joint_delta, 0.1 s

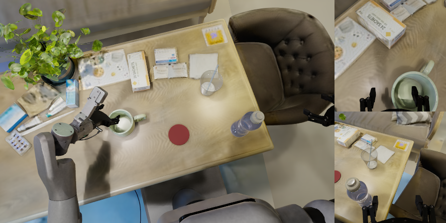R joints -52 30 76 -127 33 45 67, 260 -429 309, 75 32 -58, 39 -92 1, 70. L joints -14 37 8 -101 10 53 -68, 462 218 115, 40 -47 -79, -76 -65 0, 70. Camera 187 62 1028, 23 -6 -97, -26 -96 0

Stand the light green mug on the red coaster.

L499500500500500500500496
